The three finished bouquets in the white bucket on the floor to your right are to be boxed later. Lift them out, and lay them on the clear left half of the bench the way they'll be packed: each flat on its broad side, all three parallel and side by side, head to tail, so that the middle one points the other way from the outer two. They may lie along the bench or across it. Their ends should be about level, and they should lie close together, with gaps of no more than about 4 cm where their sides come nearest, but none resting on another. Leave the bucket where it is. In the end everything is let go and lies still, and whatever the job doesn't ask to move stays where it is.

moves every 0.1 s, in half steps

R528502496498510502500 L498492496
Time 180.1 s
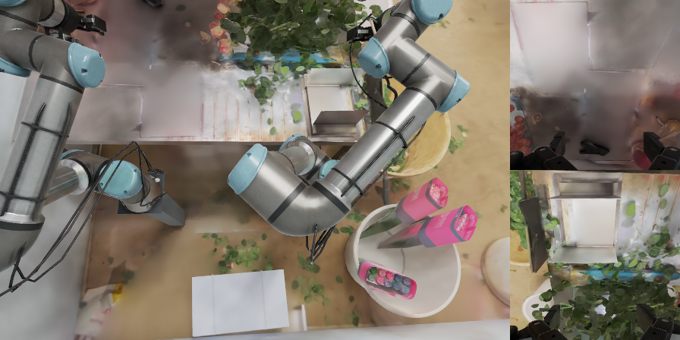C572 R598671409501587549400503495088 L393674407497588548400499496088

R559504493496518502500 L497486492
R610504483494534503500 L494464479
R651504473492548505500 L491444467
R686506456489560507500 L486420453
R710506440487568509500 L481402440
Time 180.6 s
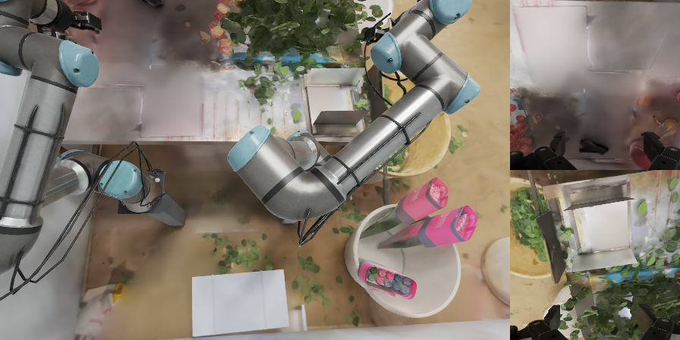C572 R615672406508589545401501514088 L392668403497588548400499496088

R722508419487572509500 L478386432
R725508401487574511500 L476374424
R719508380487576511500 L475370422
R715508364487576511500 L475370422
R702508347489576511500 L476380428
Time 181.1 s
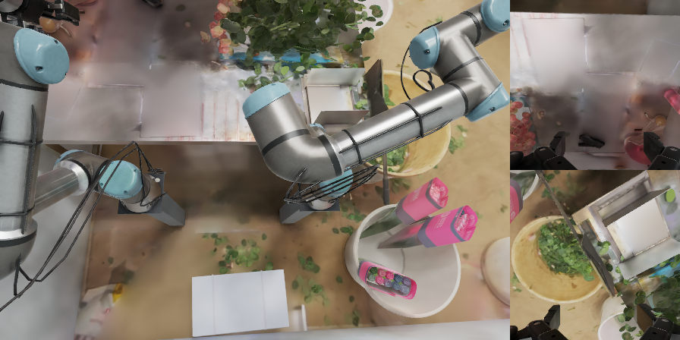C572 R648673391518592534414499550088 L389650393497588548400499496088

R693510334489576513500 L480392434
R678510319491576513500 L485414446
R665510308491576513500 L488434459
R648512296491574513500 L492458473
R635512287493574513500 L495476484
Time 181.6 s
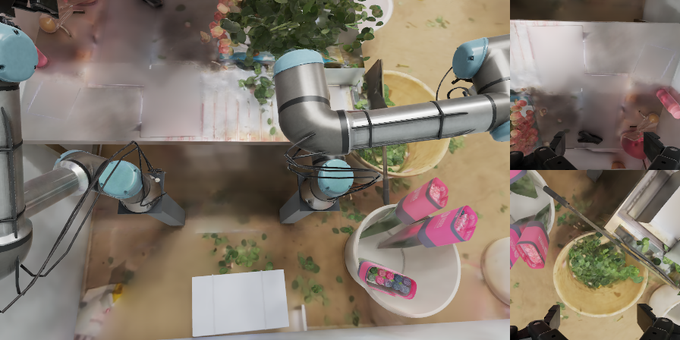C572 R675675364523595521440497580088 L387638385497588548400499496088

R618512277493574513500 L497486492
R604512270493574513500 L498494496
R585512262495574516500
R571512257495572516500
R552514252497572516500
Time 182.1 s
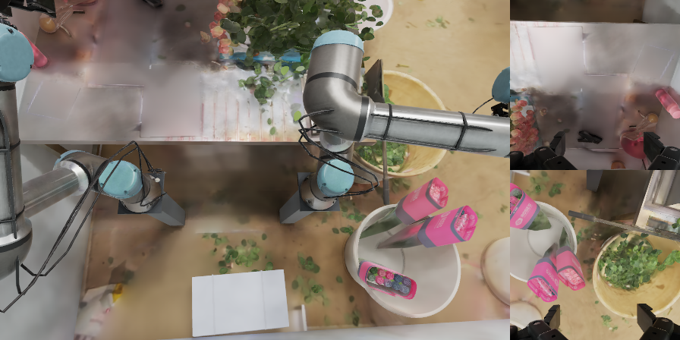C572 R691677330521597509474497597088 L386636384497588548400499496088

R536514250497572516500
R516514248497570514500
R500514247497570514500
R480514247499570514500
R465516250499570514500
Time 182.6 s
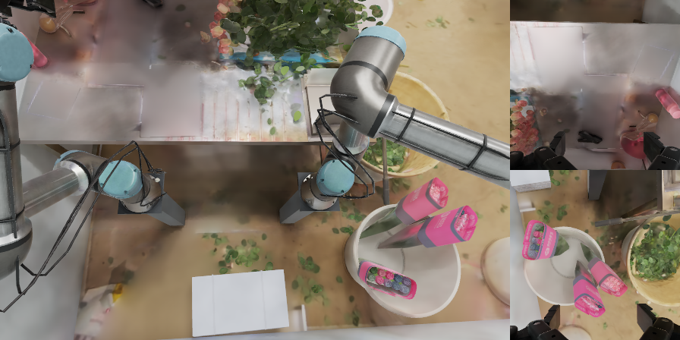C572 R693679292515599501511498599088 L386636384497588548400499496088

R450516261501568514500
R439516272501564514500
R437514304501556512500
R438510334501548510500
R454508386501534508500
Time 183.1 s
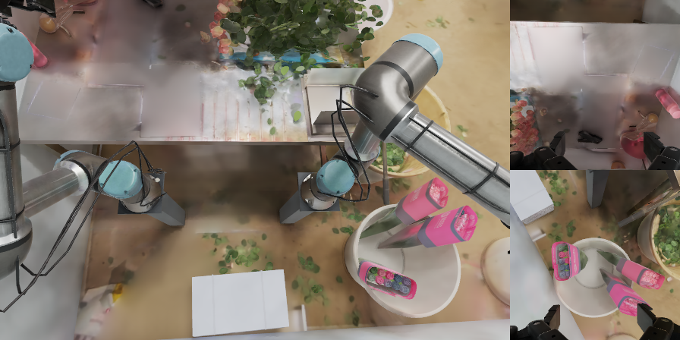C572 R685682260508600497542499591088 L386636384497588548400499496088

R468504427500522504500
R481502460500512502500
R492500479
R497500490
R499500494
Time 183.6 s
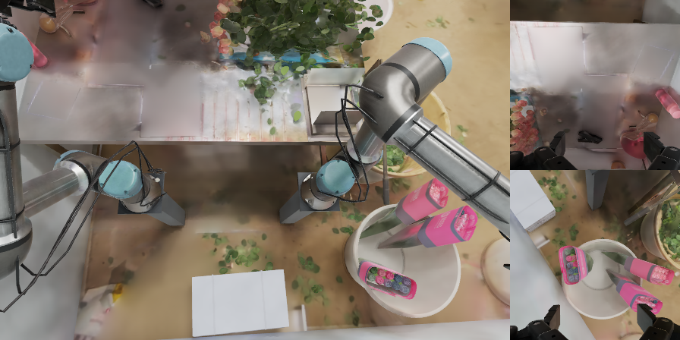C572 R682682254506600497548500588088 L386636384497588548400499496088

R500498496
hold
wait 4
R506528501503496506500
R510554497505494512500
R521600494510490521500
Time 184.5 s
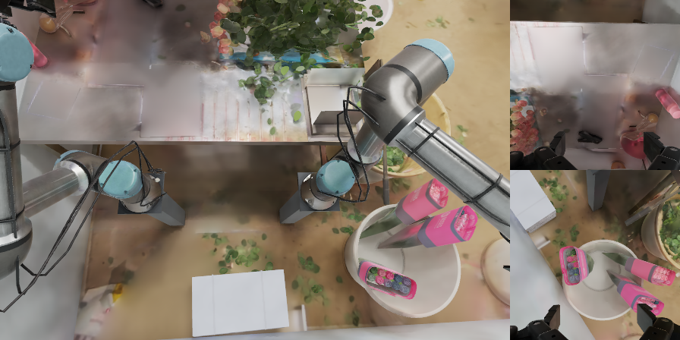C572 R683684253505600497548500588088 L386636384497588548400499496088

R529640490514486529500
R537676487517482536500
R543702486518480542500
R546718484520478544500
R548728484522478544500
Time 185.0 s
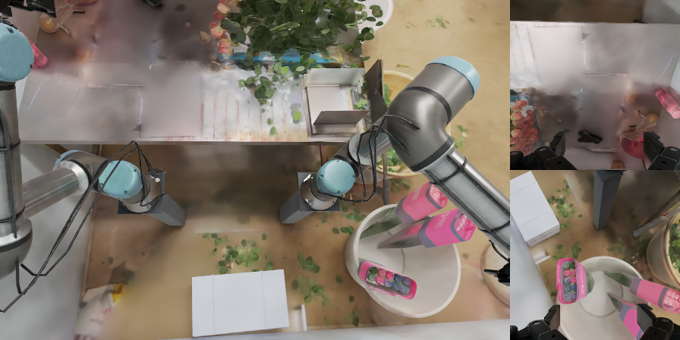C572 R689710250486599505540501592088 L386636384497588548400499496088

R550732484524478544500
R550734484524478542500
R552734482522478542500
R552734482523478540500
R550734480521478540500
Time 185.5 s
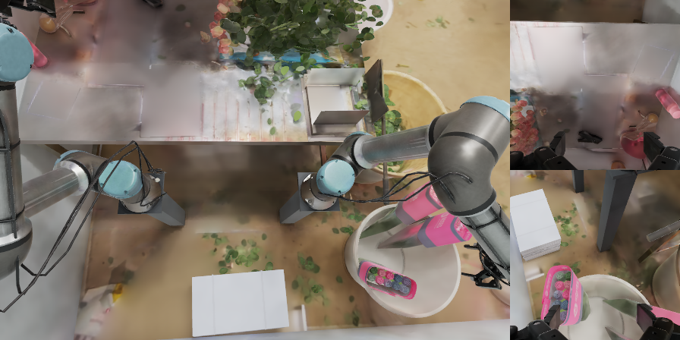C572 R697745247463592514529497596088 L386636384497588548400499496088

R548734478521476540500
R548734478521476540500
R548736478521476538500
R548736482521478536500
R550736484523482532500
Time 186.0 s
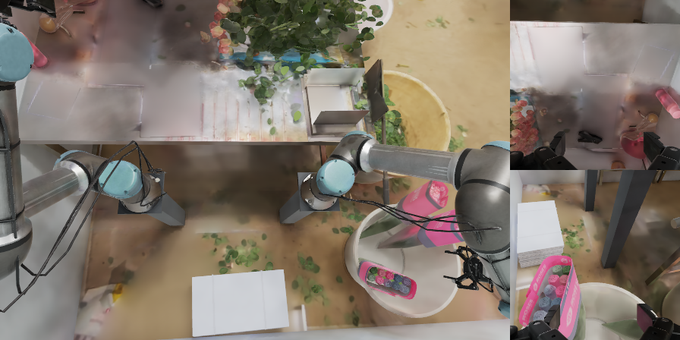C572 R704780244444581518519491598088 L386636384497588548400499496088

R551736486524484528500
R551736488524488524500
R544736484520486526500
R536736481518484526500
R521734466509474531500
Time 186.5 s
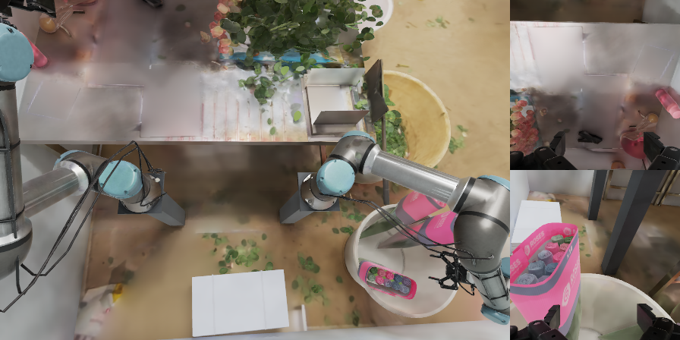C572 R712815241432570522513483598088 L386636384497588548400499496088

R506732450503466534500
R495730439497460536500
R486730435491456535500
R479720444491462529500
R476710458492468523500
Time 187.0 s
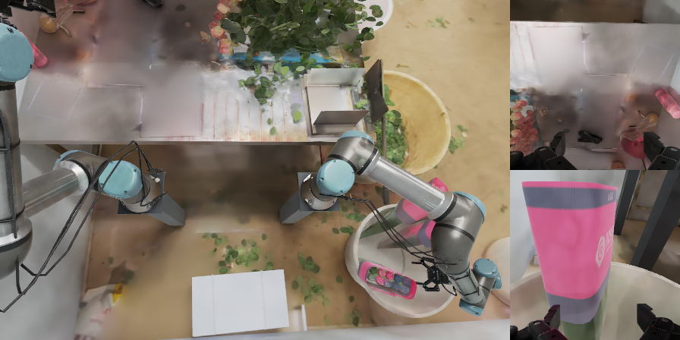C572 R712849232418557506497486599088 L386636384497588548400499496088

R474678474495478516500
R475648488497486510500
R480602496497492506500
R486564499500496504500
R492536501
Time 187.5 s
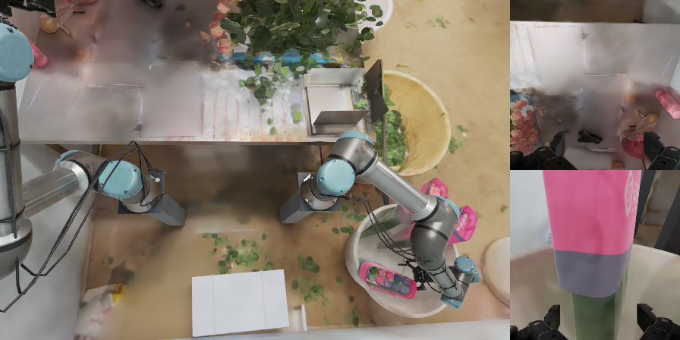C572 R709870229415552498490487599088 L386636384497588548400499496088

R496518502
R498508502
R498504502
hold
hold
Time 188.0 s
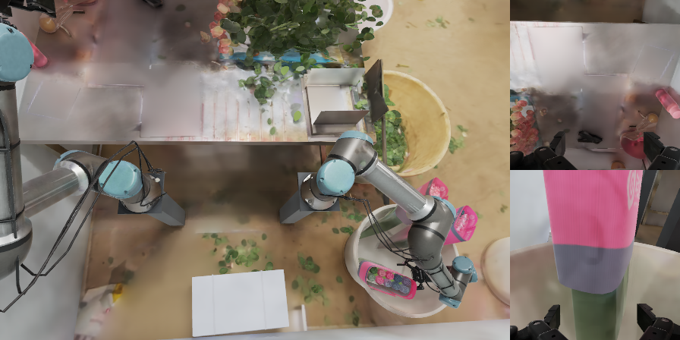C572 R709871229415552498490487599088 L386636384497588548400499496088

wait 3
R490506501
R482514502
R466528501502504500500
R454536500502506500500
R444544499502508500500
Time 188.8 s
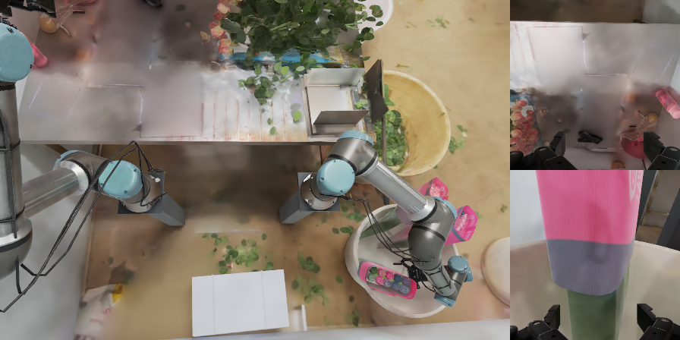C572 R705875230414551499491486599088 L386636384497588548400499496088

R440548503502508500500
R442546503502508500500
R446544501
R456534500
R466528499
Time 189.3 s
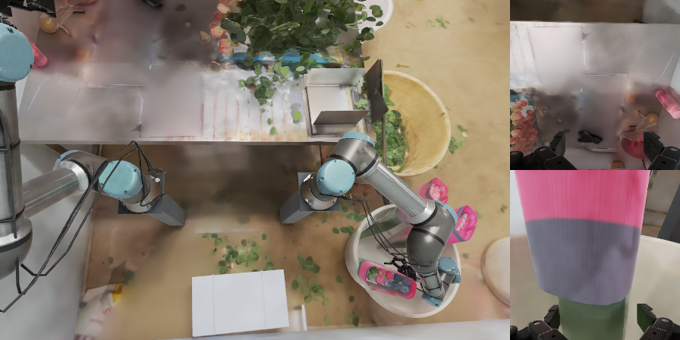C572 R696882231414551503494485599088 L386636384497588548400499496088

R478518498500502500460
R488508497500500500460
R494504495500500500460
R496502498
R498500498500500500460
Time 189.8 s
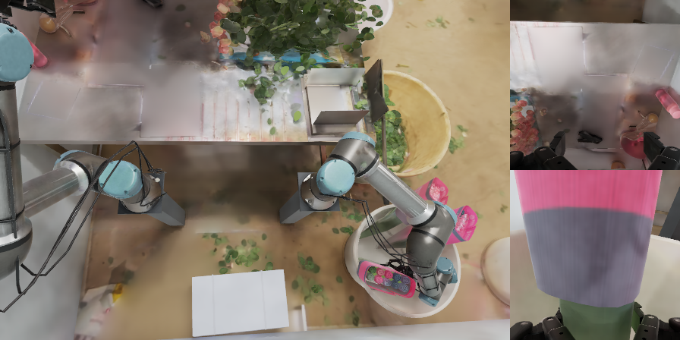C572 R694883231414551503495485599071 L386636384497588548400499496088

R498500500500500500460
R498500500500500498460
R498500500500500498460
hold
hold
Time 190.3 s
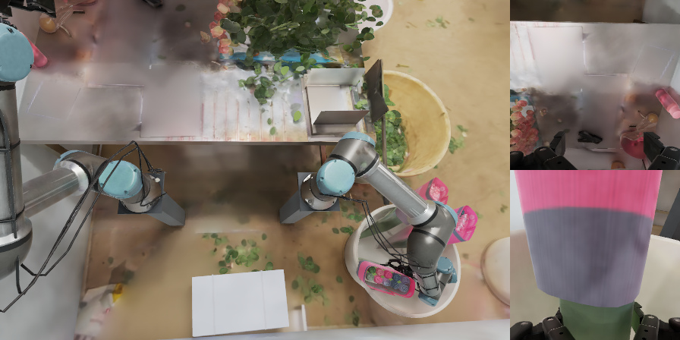C572 R694883231414551503494485599071 L386636384497588548400499496088

hold
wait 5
R504470500502504500490
R510438501502506500490
R513388513504512498490
R516344521506516495490
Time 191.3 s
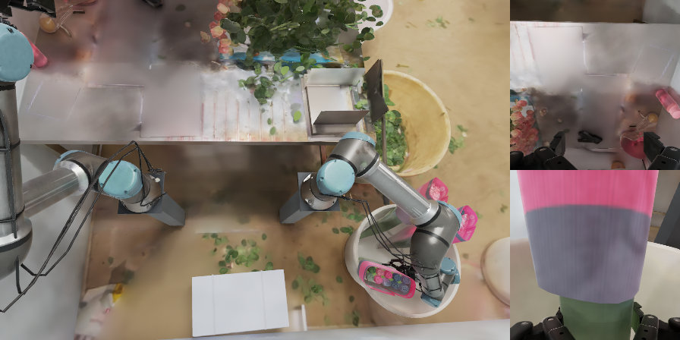C572 R694877232414551505496484599070 L386636384497588548400499496088

R513310539507522491490
R509288555509526487460
R502278566505530484460
R497272576501532484460
R489270577493530485460
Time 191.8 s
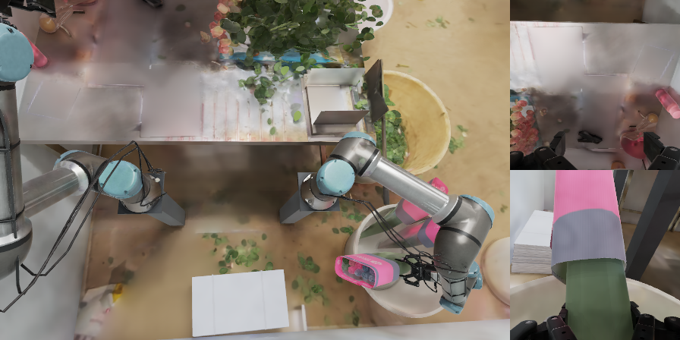C572 R696847240419556518508481598065 L386636384497588548400499496088

R483268579485530489460
R478266572473526492490
R474266568462522495490
R471264562448516499490
R467264557438512501490
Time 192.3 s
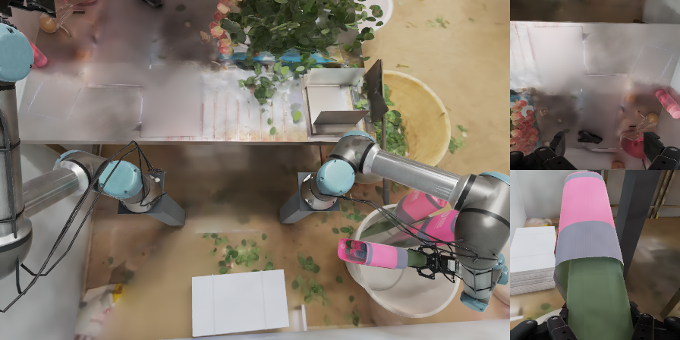C572 R692812250423562519520495598064 L386636384497588548400499496088

R467264553428508502490
R467264553422502501490
R470266564418496497490
R474268572418490495490
R476278594427480490490
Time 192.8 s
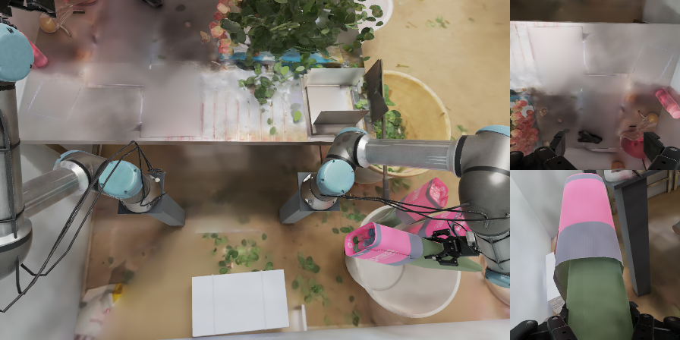C572 R688776260423564493520534592064 L386636384497588548400499496088

R478288611435474488490
R480304635447466485490
R483318651457460484490
R485334669469452483490
R486344681479448482490
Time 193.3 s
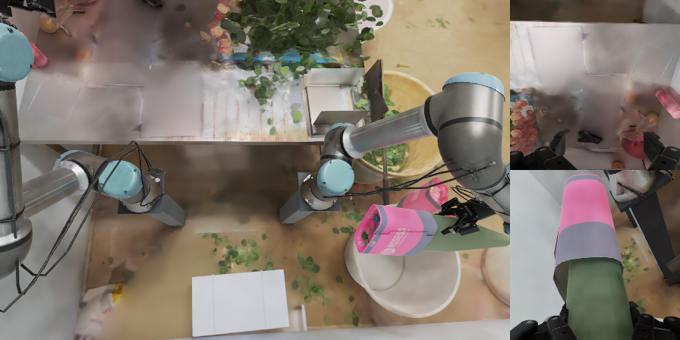C572 R686747280432563462507556582064 L386636384497588548400499496088

R492354690488444481490
R497362696494442479490
R499368701500442476490
R500372705504442474490
R494374706509444471490
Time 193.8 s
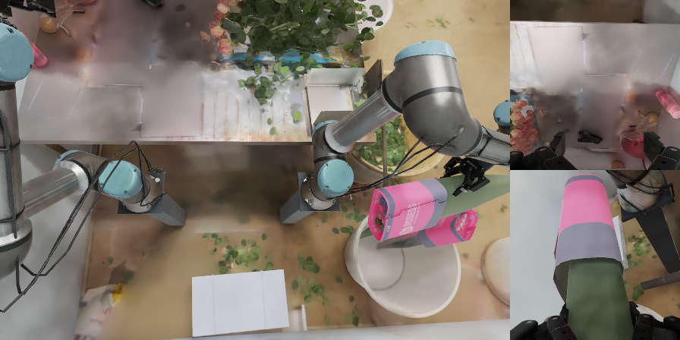C572 R686727310454568443489559580064 L386636384497588548400499496088

R490376710511446469490
R476376709513450465490
R462378707515454463490
R440380704518460459490
R421384698520464456490
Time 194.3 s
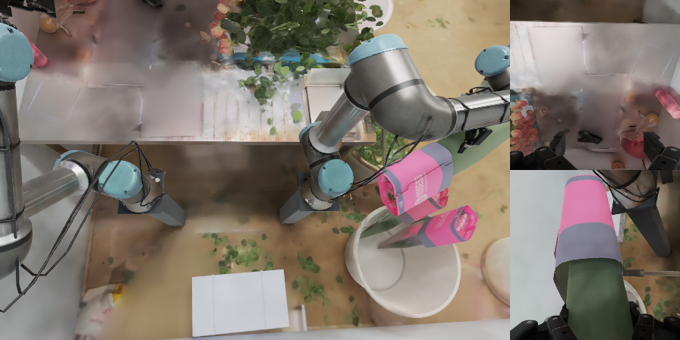C572 R682709341483578440479557579064 L386636384497588548400499496088

R397390690524468454490
R380396684528472452490
R404424638523480462490
R430448592518486473490
R459472551511492485490
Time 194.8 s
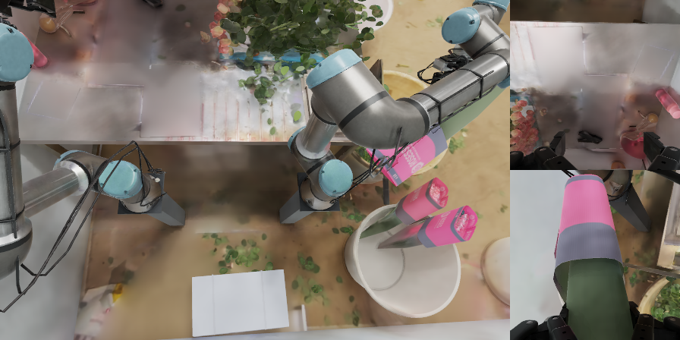C572 R668696365507585448480552583064 L386636384497588548400499496088

R478486524507496493490
R491492511
R495496506
R498496502
hold
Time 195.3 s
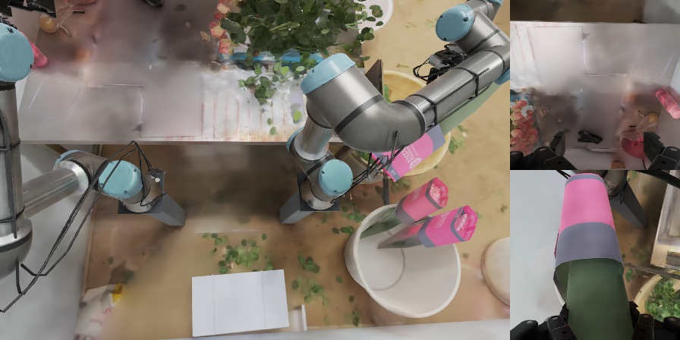C572 R666694367510586450480551584064 L386636384497588548400499496088

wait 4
R463486539509494491490
R423472578520488482490
R380464616534480477490
R348460637544474474490
R327464648552468478490
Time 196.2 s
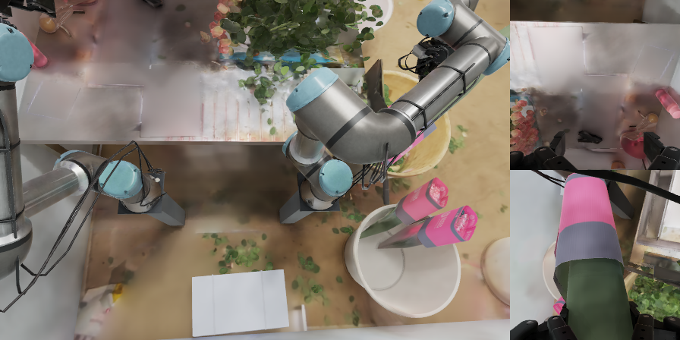C572 R654691379521590462478542588064 L386636384497588548400499496088

R314468649558464481490
R307474648559462487490
R301478645563460491490
R295482641563460495490
R289484638564460500490
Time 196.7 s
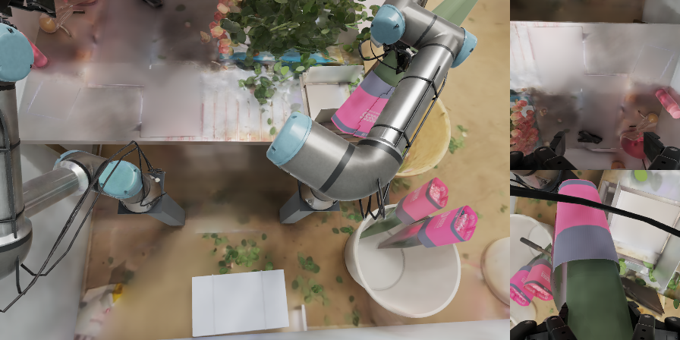C572 R625687401532595496463517591066 L386636384497588548400499496088

R286486634564464506460
R282488630563466512460
R279490623561472517460
R275492617558474521460
R272496609554480525460
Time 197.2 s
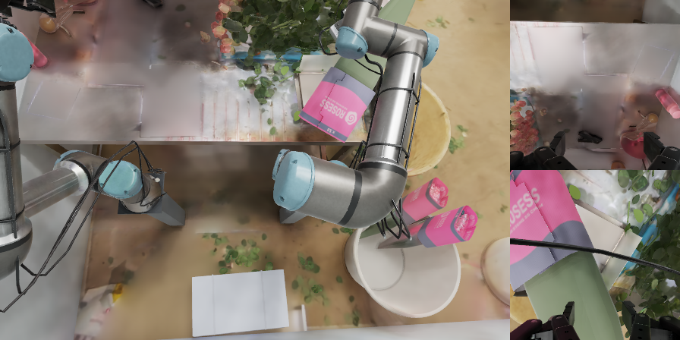C572 R593685421525591532448485584056 L386636384497588548400499496088

R268498602552482531460
R265500594547484534460
R500500500500500500460
R500500500500500500460
R540500483493502493471
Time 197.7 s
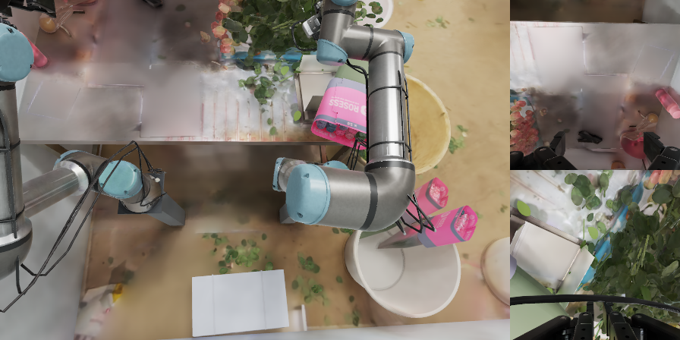C572 R574685430515587546446468578012 L386636384497588548400499496088

R523496490496502496486
R508498497498500498491
R502498498500500500495
hold
hold
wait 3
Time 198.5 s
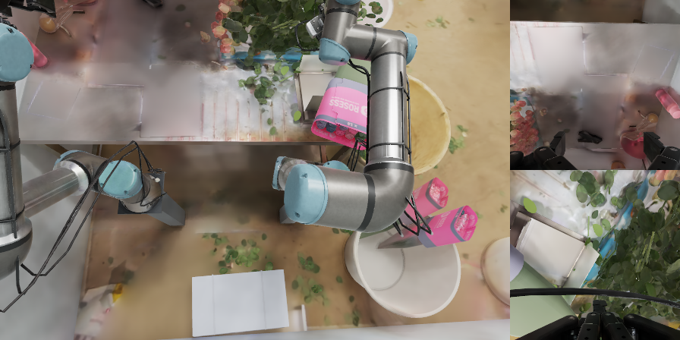C572 R576684429517588545446470579001 L386636384497588548400499496088

R503516494491498487540
R505532488484494477540
R512554479468490457540
R519570471455486442540
R523580464440482429540
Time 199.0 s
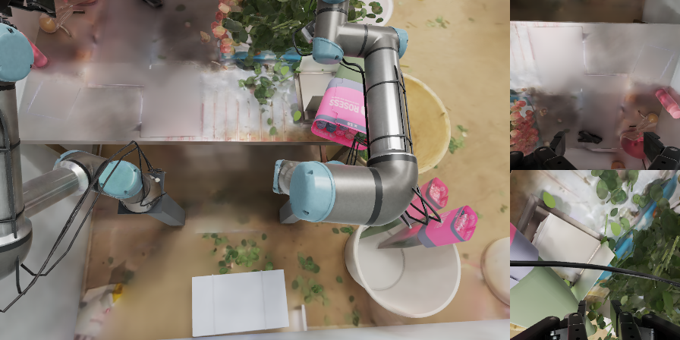C572 R577690427528589536440487579036 L386636384497588548400499496088

R526586460429478418540
R526586452425476411540
R523586448424476407540
R517584447424474403533
R510580449428474399518
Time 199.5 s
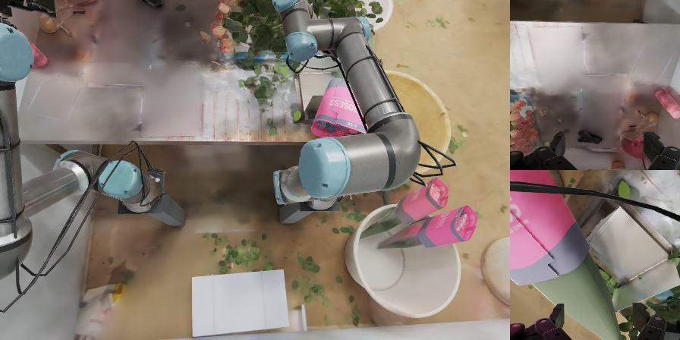C572 R581704419564576508440545566080 L386636384497588548400499496088

R504574458424474401508
R497570470422474405507
R495556486417482417500
R496542500414490428500
R503536510409502438500
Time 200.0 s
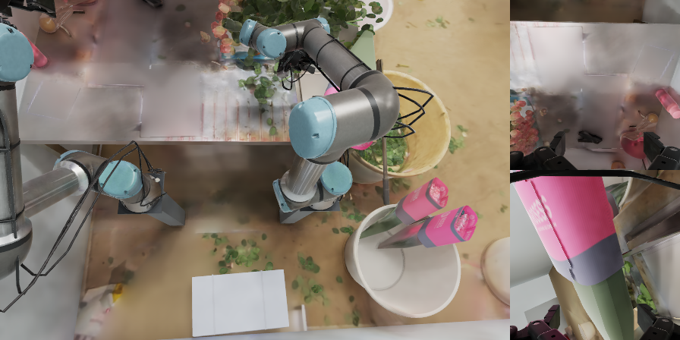C572 R582714414592538490466589531088 L386636384497588548400499496088

R510532519405514444500
R524560520410520450500
R536588519417524457500
R539602509440520469500
R538608501460514478500
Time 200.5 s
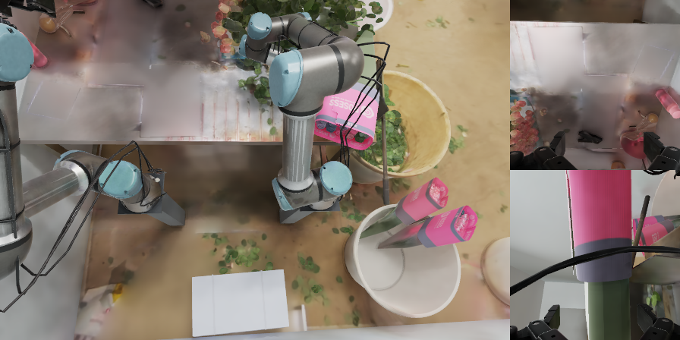C572 R585724416596506471491599491088 L386636384497588548400499496088

R528582498477508488500
R518556496489504493500
R510532497494502497500
R504518498
R502510500
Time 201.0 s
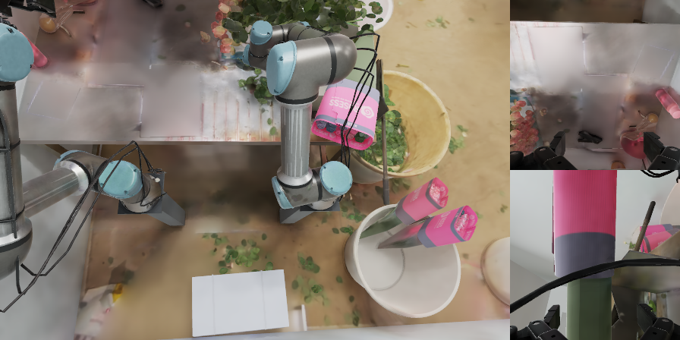C572 R588732416595501468494599484088 L386636384497588548400499496088

R502506500
R500504500
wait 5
R506492505
R511486507500502500500
R523480510
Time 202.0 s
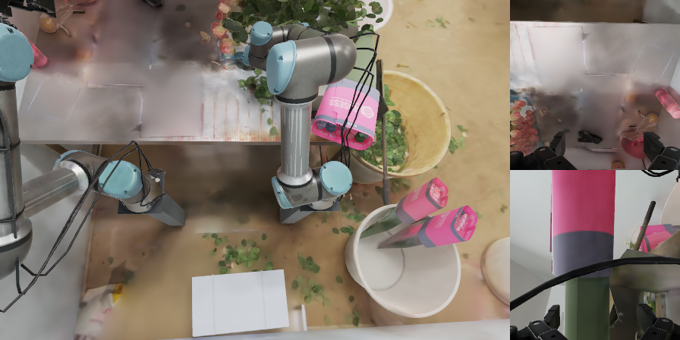C572 R589733416595500468494598483088 L386636384497588548400499496088

R533476511502504498500
R546478504
R556480497
R569486486
R580490477
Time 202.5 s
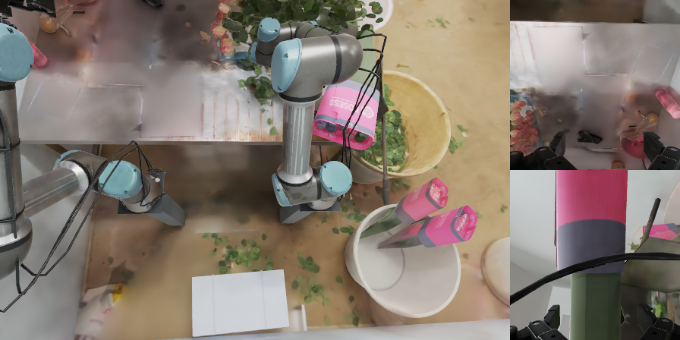C572 R596730417594500467495599484088 L386636384497588548400499496088

R585494473
R585496469
R581496471
R577498473
R566498476
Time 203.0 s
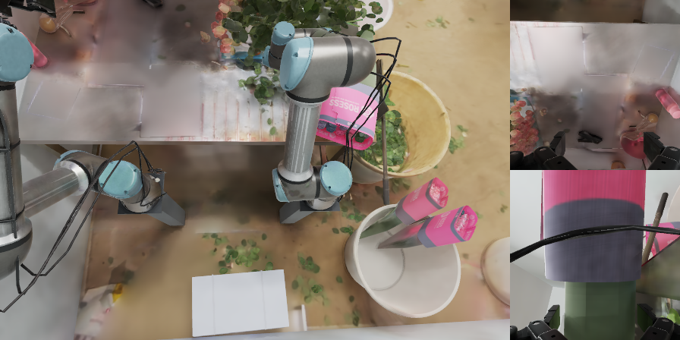C572 R608729412594500467495599484088 L386636384497588548400499496088

R556498479
R542498484
R531498489
R521498492500502500460
R512498495500502500460
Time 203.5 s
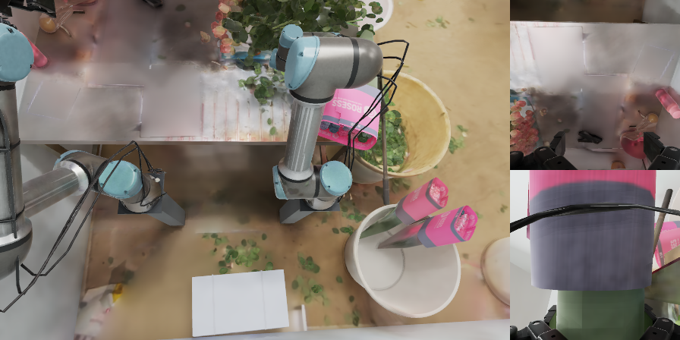C572 R614730410594500467494599484088 L386636384497588548400499496088

R506498497500502500460
R504498498
R502498498502500500460
R502498500502500500460
R500498500502500500460
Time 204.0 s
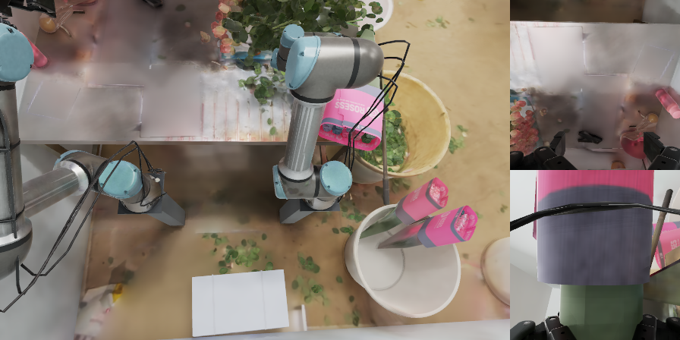C572 R615729410594500466494599484067 L386636384497588548400499496088

R500498500500500500460
R500498500500500500460
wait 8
R495470506
R493440511
R483394515504500500490
R473358516508500501490
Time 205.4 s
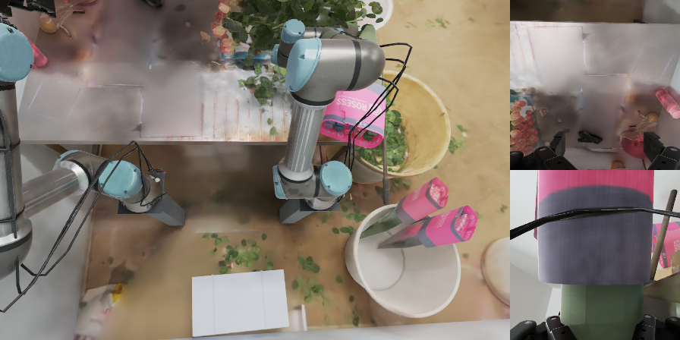C572 R614723411594500466494599485066 L386636384497588548400499496088

R447342513514500505490
R423334511521500508490
R385364506529498519490
R353394503534498529490
R329440505537492541490
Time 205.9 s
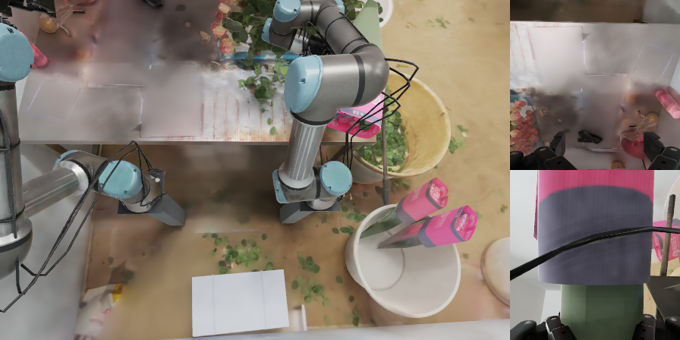C572 R601701413594510467488599496066 L386636384497588548400499496088

R312474510536488551490
R302500515533482557490
R297516521531476561490
R295520524527470563490
R293520526523464560490
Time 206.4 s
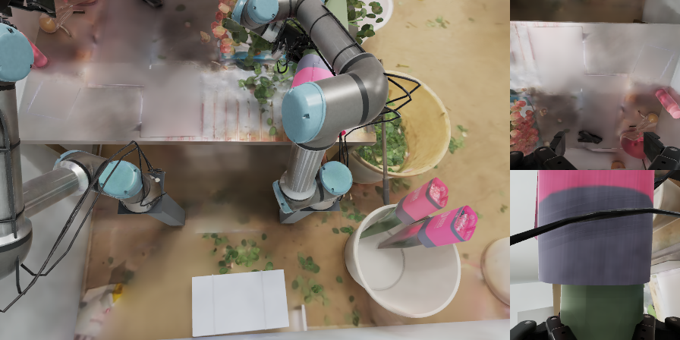C572 R572701415589541480460591510066 L386636384497588548400499496088

R293514526519460556490
R291506524516458552490
R340502516511468537490
R391498511508478525490
R437498505505486514490
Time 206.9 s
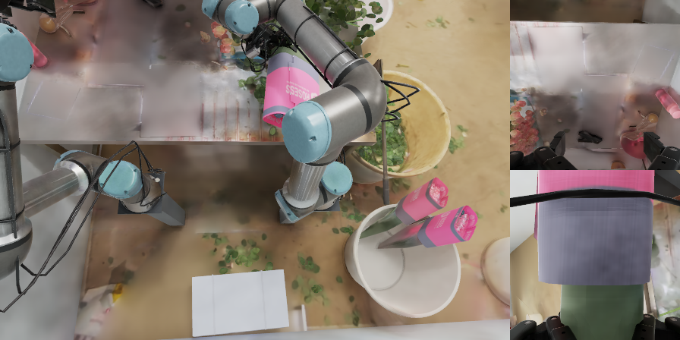C572 R546702418579562499439579507066 L386636384497588548400499496088

R468498501501492506490
R484498501
R492500499
R496500500
hold
